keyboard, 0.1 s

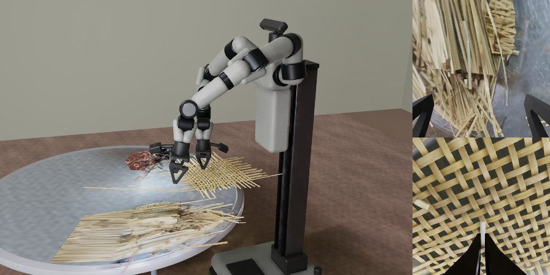R -13 816 1857, 0 100 0, -1 0 -100, 4. L -109 687 1485, -20 98 -2, -6 1 100, 89. Camera 847, 0 34 94, 100 0 0

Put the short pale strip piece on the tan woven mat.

R> f2 w1 x1
